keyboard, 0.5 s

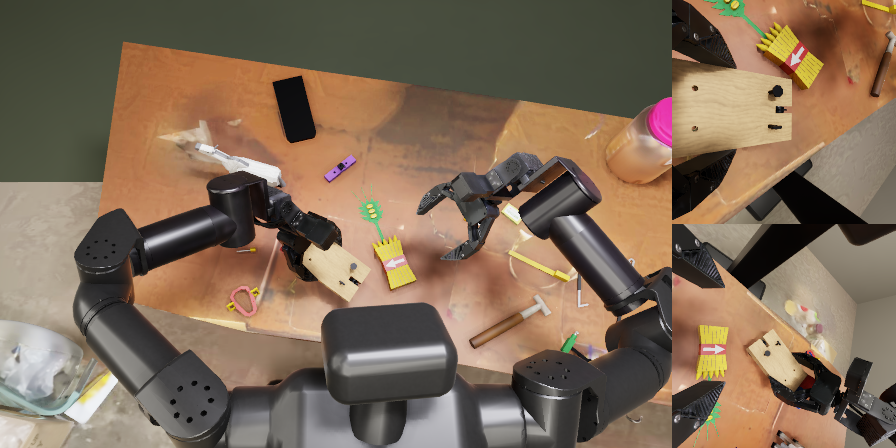R 199 1096 340, -61 72 -32, -40 7 92, 103. L -8 1236 329, 44 86 -27, -56 3 -83, 92. Camera 1315, 1 95 32, 100 -1 0

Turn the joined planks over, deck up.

L> a8 f11 s1 k6 q13 l11 x41
